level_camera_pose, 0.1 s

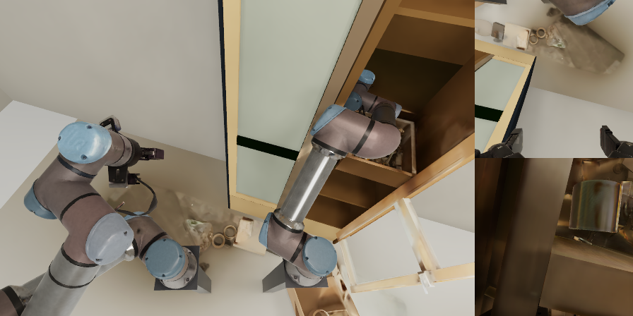R 554 1039 859, -6 100 0, -10 -1 -99, 26. L -278 644 392, -1 89 45, -100 0 -1, 87. Camera 1062, 1 86 52, 100 -1 0
R638760465494600500490499401026 L431661348499589545400500499087

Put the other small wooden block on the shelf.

R639745465494600499489498401026
